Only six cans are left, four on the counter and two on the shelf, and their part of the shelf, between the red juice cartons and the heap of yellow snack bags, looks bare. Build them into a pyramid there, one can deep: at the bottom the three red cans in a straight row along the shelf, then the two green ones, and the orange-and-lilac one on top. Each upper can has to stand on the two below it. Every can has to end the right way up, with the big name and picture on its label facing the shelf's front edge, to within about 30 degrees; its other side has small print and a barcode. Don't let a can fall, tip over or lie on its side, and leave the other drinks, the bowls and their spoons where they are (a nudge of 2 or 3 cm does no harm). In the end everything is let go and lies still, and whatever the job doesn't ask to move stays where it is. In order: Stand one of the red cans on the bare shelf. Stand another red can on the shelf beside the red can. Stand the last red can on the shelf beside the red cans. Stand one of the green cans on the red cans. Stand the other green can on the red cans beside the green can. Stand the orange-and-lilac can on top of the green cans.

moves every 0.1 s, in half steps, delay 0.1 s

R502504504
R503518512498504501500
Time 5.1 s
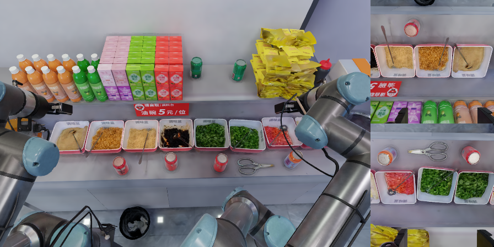C555 R595661378497588547400499495087 L390657369498587550400501494088

R506542526494506502500
R507570544491512504500
R504602561487516505500
R497632577484520504500
R484662587484526504500
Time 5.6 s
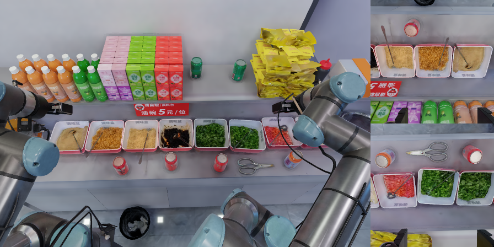C555 R596668383497590544400498499087 L390657369498587550400501494088

R466688592484530502500
R446712589485534500500
R423728581487536499500
R433680558490528497500
R417686545492530497500
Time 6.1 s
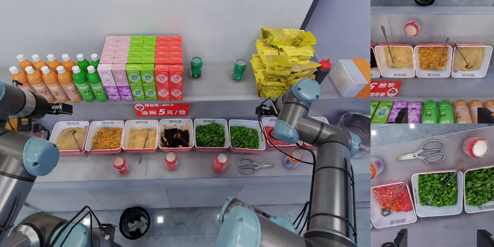C555 R591696396503593537401497515087 L390657369498587550400501494088

R403692527494530496500
R383708511498534494500
R371716490501536493500
R366712469505538491500
R368698448507538491500
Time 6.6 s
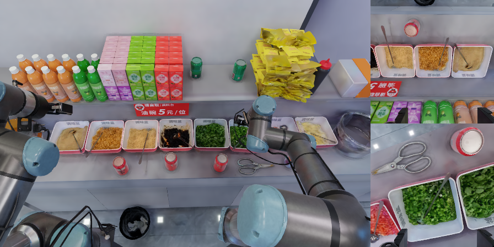C555 R575726400511594533405500531087 L390657369498587550400501494088

R379676431511536491500
R392652421512532493500
R407628417515528494500
R426602420514524497500
R443578430512518497500
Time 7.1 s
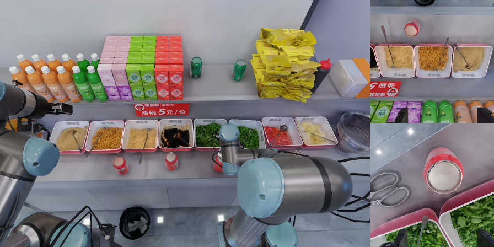C555 R558752391521591535412502547087 L390657369498587550400501494088

R461554447510514498500
R477534464506508500500
R487520479504504498500
R494510490
R496506495
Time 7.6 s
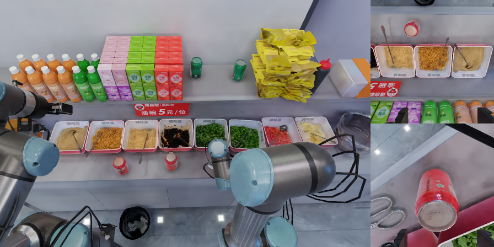C555 R552760384524589538415500553087 L390657369498587550400501494088

hold
hold
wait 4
R501510497492494506500
R500520494481486512500
R498530490472478516500
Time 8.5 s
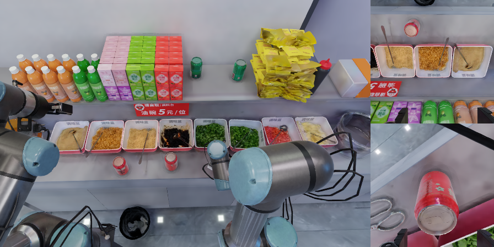C555 R551761383524590537415500553087 L390657369498587550400501494088

R496534491465474521500
R496536491463470520500
R496538491461470520500
R497528493469476515500
R497526493471478514500
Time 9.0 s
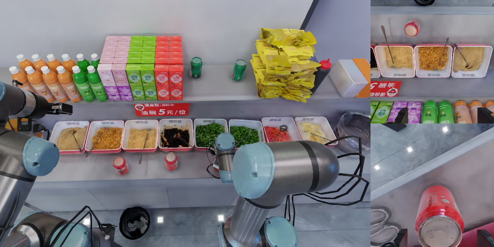C555 R551766381511597523409501541087 L390657369498587550400501494088

R497526493470480512500
R497526493474482511500
R498526494474486511500
R498524494474492511500
R498520496478496509500
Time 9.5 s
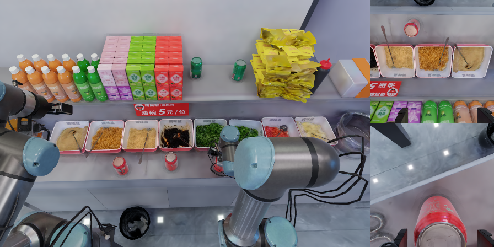C555 R551771380503600509405500531087 L390657369498587550400501494088

R498520496483498507500
R499518498489498505500
R499514498493500503500
R500510500
R500504500
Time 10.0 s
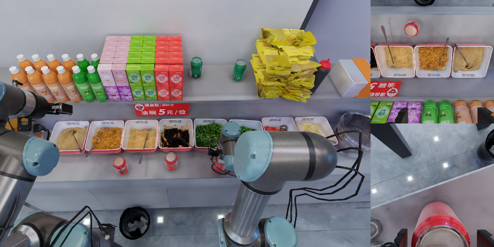C555 R550774379500600501405500530087 L390657369498587550400501494088

R500502500498500501461
R501500502500500500461
R501500502500500500461
hold
R501500502500500500471
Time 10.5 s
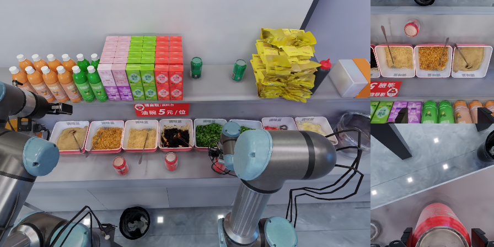C555 R550774379500600500405500530071 L390657369498587550400501494088

R500500500500500500482
R500492500500500500482
R500484500500500500482
R500472500
R501460502
R500466500
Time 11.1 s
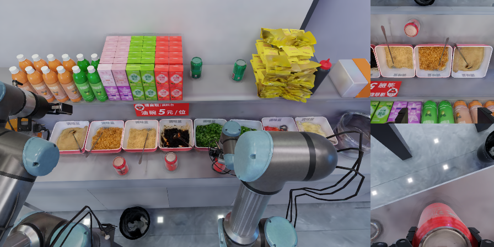C555 R550773379500600500405500530066 L390657369498587550400501494088

R500474500
R498484501
R498492501
R499494503
hold
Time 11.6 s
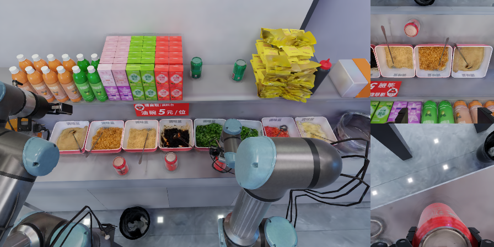C555 R550769379500600500405500530066 L390657369498587550400501494088

hold
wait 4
R502492504500496500490
R505466513500484500490
R507426523500470500490
R513378531500452500490
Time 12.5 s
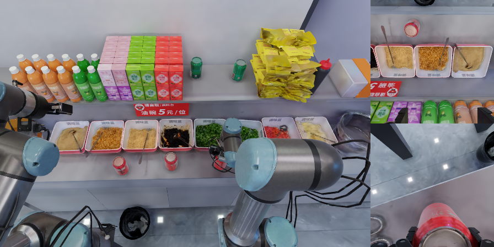C555 R550767380500600500404500528066 L390657369498587550400501494088

R518332534500438500490
R521298524500428500490
R522278511500422500490
R520276492500424500490
R518298480500432500490
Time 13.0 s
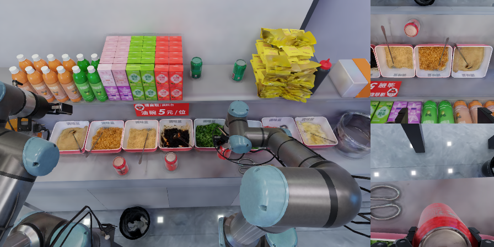C555 R553743385500600500400500497066 L390657369498587550400501494088

R513340475500448500490
R511394478500464500490
R507436484500480500490
R505468491500490500490
R502484495
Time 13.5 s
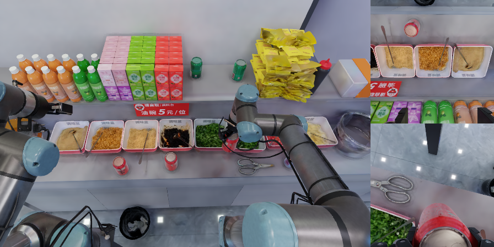C555 R554721382500600500404500471066 L390657369498587550400501494088

R501492497
hold
hold
hold
hold
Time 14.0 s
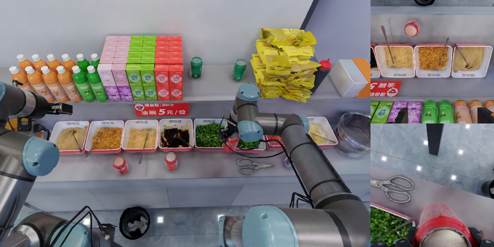C555 R555719381500600500405500470066 L390657369498587550400501494088

hold
R500500506500498500490
R501494519500492500490
R503486538500482500490
R505476560500472500490
R507466586500460500490
R511458610500450500490
R514452633500440500490
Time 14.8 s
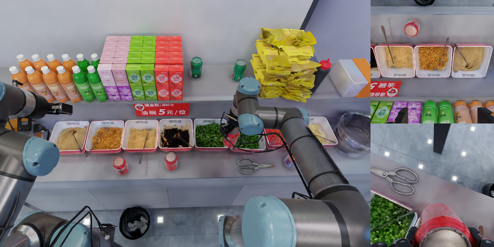C555 R555716388500600500408500460066 L390657369498587550400501494088

R517450651499432498490
R518450665499426498490
R520454674499420498490
R523458681500416500490
R523466683498414501490
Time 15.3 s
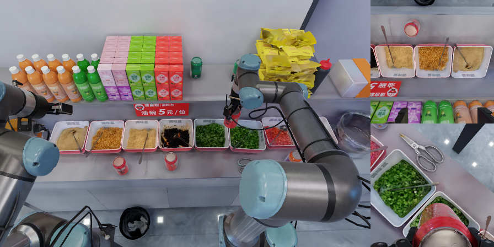C555 R558708411500600501428500430066 L390657369498587550400501494088

R523472681498414501490
R523480677498414501490
R524488668500416500490
R523494657500420500490
R522500642500428500490
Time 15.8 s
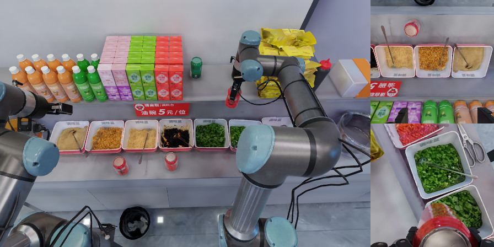C555 R561704438500600500466500406066 L390657369498587550400501494088

R519504624500434500490
R517508605500444500490
R513510583500454500490
R510510561500468500490
R507508538499480498490
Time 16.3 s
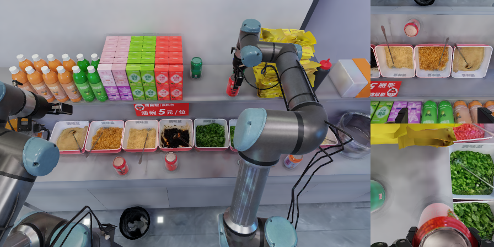C555 R564704456500600500498500400066 L390657369498587550400501494088

R505506522499488498490
R502506510499494498490
R500504504
R499504503
R498504501
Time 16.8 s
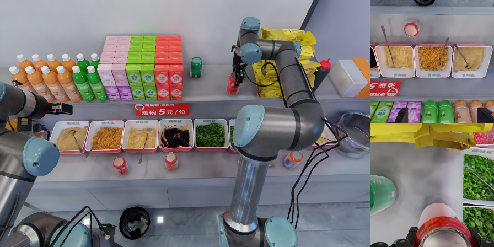C555 R565704459500600500505500400066 L390657369498587550400501494088

R498504501
hold
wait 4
R502506499
R502514499
R502520499
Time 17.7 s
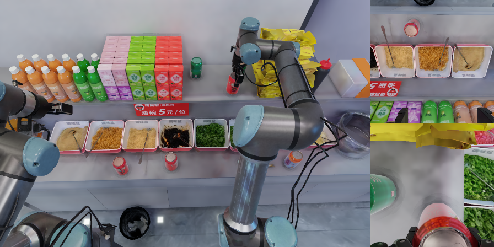C555 R565705460501600500505500400066 L390657369498587550400501494088

R502522499
R502520499
R502516499
R502512499
R502508499
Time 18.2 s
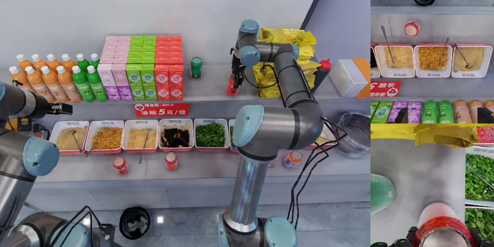C555 R565707460501600500505500400066 L390657369498587550400501494088

R502504499
hold
R500502500498500501521
R500500500498500501521
R500500500500500500521
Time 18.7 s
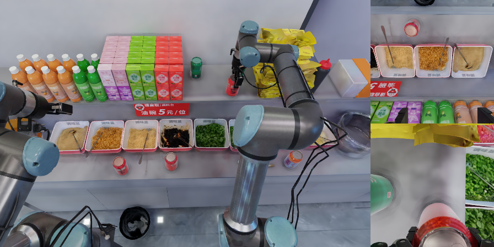C555 R565708459500600500505500400066 L390657369498587550400501494088

R501498502501500502521
R500488500500500500519
R500478500
R500466500
R500458500
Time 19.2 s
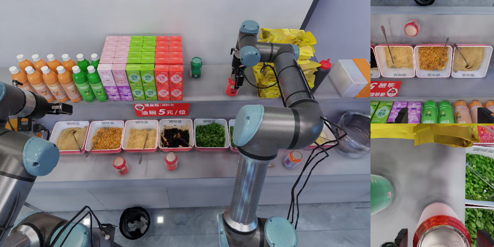C555 R565707460500600500505500400087 L390657369498587550400501494088

R500454500
R500452500
R500452500
R499450498
R499462498
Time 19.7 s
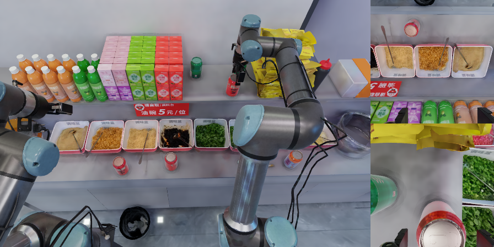C555 R565701460500600499505499400087 L390657369498587550400501494088

R499472498
R499482498
R499488498
R499492498
R500494500
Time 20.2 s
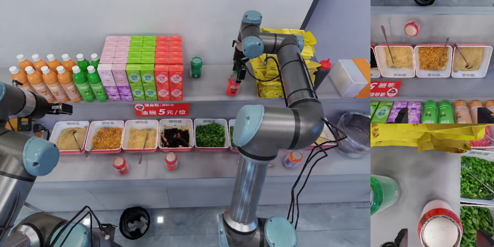C555 R565698460500600499505499400087 L390657369498587550400501494088

R500496500
hold
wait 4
R481504491499494503500
R429516464495476509500
R357532420489450515500
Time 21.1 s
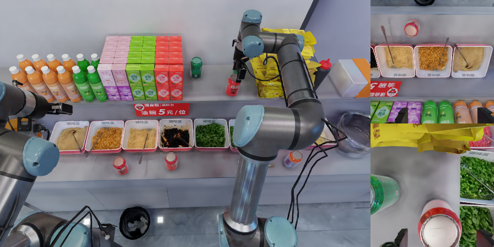C555 R564697459500600500506500400087 L390657369498587550400501494088

R282548365482420525500
R310542379485430521500
R274550334481412527500
R332538370485434521500
R301544327481418527500
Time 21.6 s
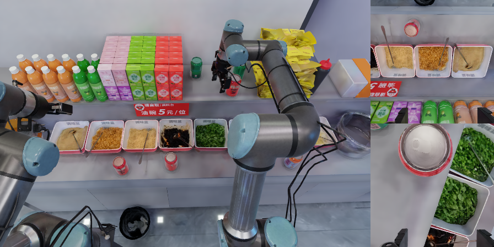C555 R538703443491599491539495408087 L390657369498587550400501494088

R352532362485438521500
R327538320483424527500
R322540294482420531500
R359532331485434526500
R369530329487436525500
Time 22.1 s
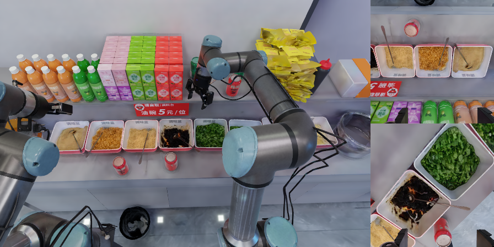C555 R511708418485596478571495430087 L390657369498587550400501494088

R402524363489450520500
R434518402493466514500
R459512437495478509500
R479506465496488506500
R489504483497494503500
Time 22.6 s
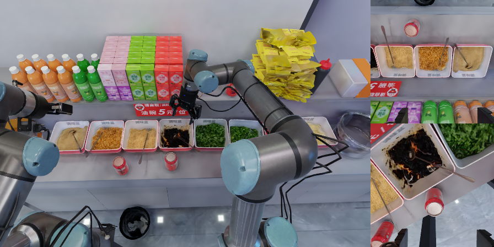C555 R497712400482593469586500449087 L390657369498587550400501494088

R494502492
R498502496
hold
hold
hold
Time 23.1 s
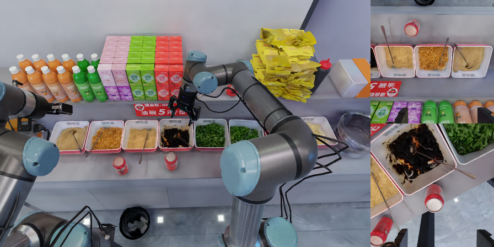C555 R496712398481593468587500451087 L390657369498587550400501494088

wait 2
R491530493497492499500
R466604471492472501500
R438696434482446503500
R442682437484450504500
R434736402476434505500
R452680420483450505500
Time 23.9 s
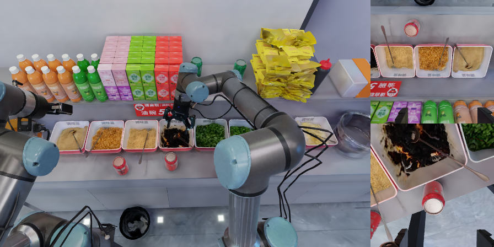C555 R491729393486591460594499466087 L390657369498587550400501494088

R454702398479444507500
R462676403481452506500
R473632424484464504500
R483586449491476504500
R490548471494486502500
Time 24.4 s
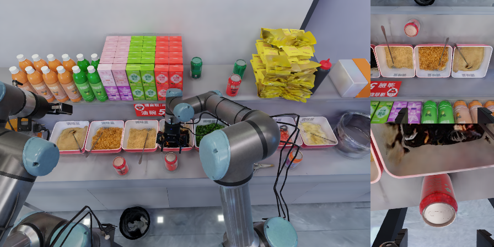C555 R484756380496586449600499491087 L390657369498587550400501494088

R496524484498492501500
R497512493
R498506496
hold
hold
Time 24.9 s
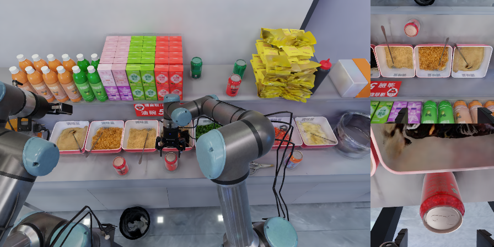C555 R484761377498585447600500496087 L390657369498587550400501494088

hold
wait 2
R502508504513502499500
R505518507526502500500
R506528508539500499500
R505532511547500498500
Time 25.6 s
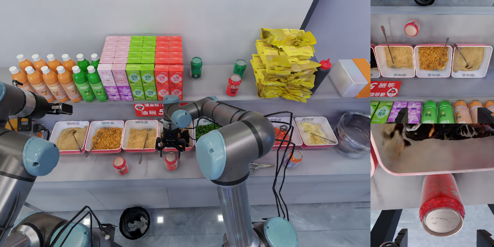C555 R484762377498587451600500496087 L390657369498587550400501494088

R503536512551500498500
R501538513553500498500
R500528511540500498500
R500526511540500498500
R501524508539500499500
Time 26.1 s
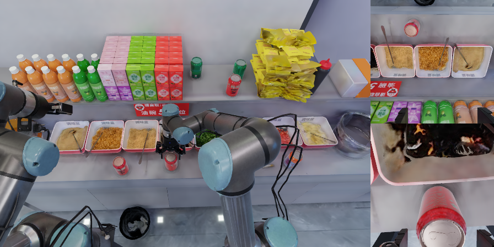C555 R484768379499596473600500496087 L390657369498587550400501494088

R501522508534500499500
R500522506534500499500
R500520506532500500500
R500518506528500499500
R500516504522500500500
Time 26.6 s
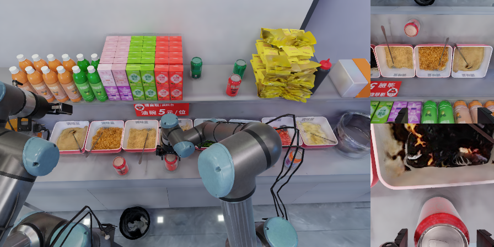C555 R484772380500600491600500496087 L390657369498587550400501494088

R500514504515500500500
R499510503511500500500
R499508503506502500500
R500506500
R500504500502500499461
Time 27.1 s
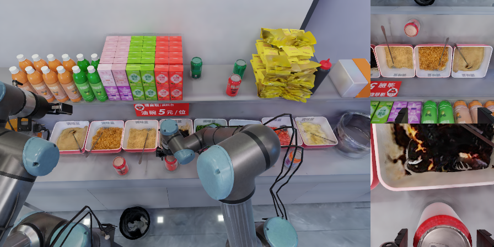C555 R484774380500600500600500496087 L390657369498587550400501494088

R500502500500500500461
R500502500500500500461
hold
R500500500500500500472
R500500500500500500482
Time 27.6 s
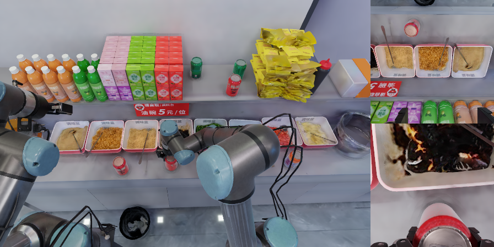C555 R484774380500600500600500496066 L390657369498587550400501494088

R500492500500500500482
R500484500500500500482
R500472500
R500460500
R499464503
R499472503
R499482503
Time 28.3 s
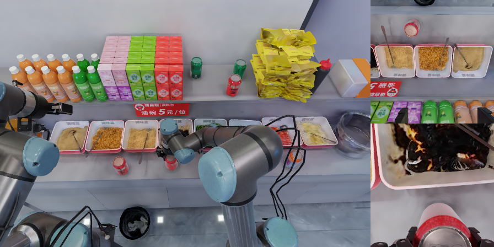C555 R485771380501600500600499496066 L390657369498587550400501494088

R499488503
R499490503
R499492503
R499494503
hold
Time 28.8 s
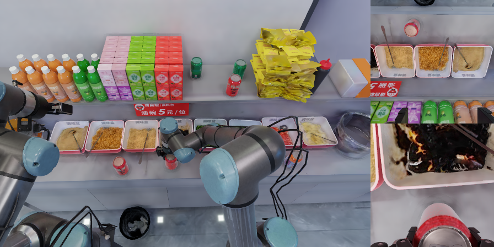C555 R484769380500600500600500496066 L390657369498587550400501494088

hold
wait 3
R503488503
R516444513500506500490
R533384521500512500490
R556316527500518500490
